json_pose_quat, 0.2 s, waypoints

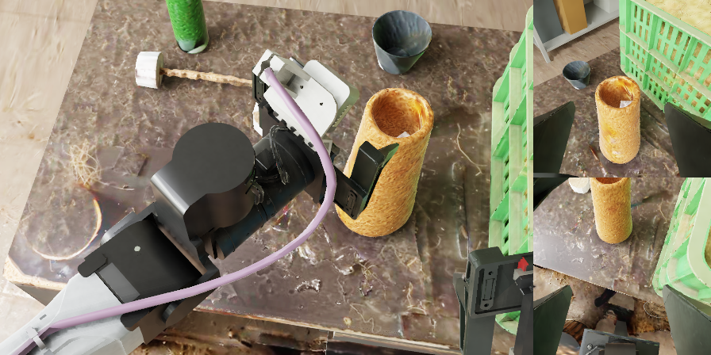R 154 -203 368, 85 15 -50, 18 -98 0, 87. L 308 -80 352, 70 -71 -5, -71 -71 0, 86. Camera -3 -17 868, 44 4 -90, 2 -100 -3
{"right": {"position": [0.154, -0.203, 0.368], "rotation": [0.044, -0.863, -0.078, -0.497], "gripper": 0.087}, "left": {"position": [0.308, -0.080, 0.352], "rotation": [0.263, 0.669, -0.280, 0.637], "gripper": 0.086}}

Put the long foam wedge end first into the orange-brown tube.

{"right": {"position": [0.153, -0.203, 0.368], "rotation": [0.043, -0.864, -0.076, -0.496]}, "left": {"position": [0.304, -0.076, 0.360], "rotation": [0.265, 0.666, -0.277, 0.640], "gripper": 0.087}}
